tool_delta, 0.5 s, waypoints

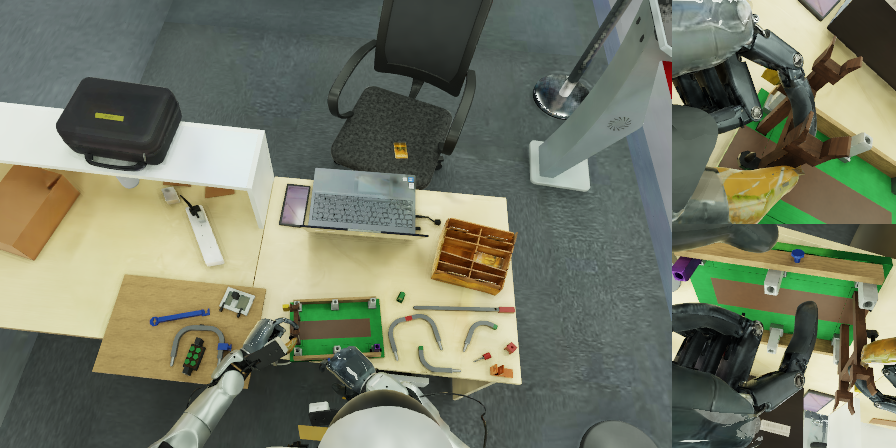R -4 1169 171, -41 91 4, -59 -30 75, 36, tips 26 106 127, 18 149 136, 2 107 74, -19 110 78, -39 109 74. L -92 1196 289, 91 42 5, 6 0 -100, 22, tips 55 -114 113, 57 -143 129, 28 -105 68, 7 -114 72, -12 -119 68. Camera 1320, 1 89 46, 100 -1 0

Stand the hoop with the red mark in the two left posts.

R311482484507486546490t501502499i500496499r500500500 L515521340464516482518t500504503i502492501r500500500
